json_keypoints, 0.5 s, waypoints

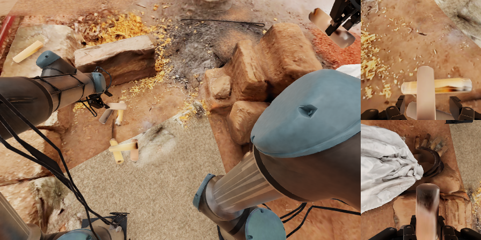R 482 -496 551, 0 0 -100, 6 100 0, 33. L 603 280 84, -4 -45 -89, -100 10 0, 69. Camera 83 2 841, 45 -9 -89, -10 -99 5
{"right": {"points": [481.8, -496.3, 670.9, 480.4, -522.7, 550.9, 483.4, -470.0, 550.9]}, "left": {"points": [608.7, 334.2, 190.9, 559.0, 284.7, 83.7, 648.0, 275.8, 83.9]}}

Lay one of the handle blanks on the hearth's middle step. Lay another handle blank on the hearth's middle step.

{"right": {"points": [482.0, -496.3, 670.9, 481.3, -506.6, 550.9, 482.5, -486.1, 550.9]}, "left": {"points": [606.5, 312.0, 148.0, 557.0, 262.7, 40.7, 645.9, 254.1, 40.8]}}
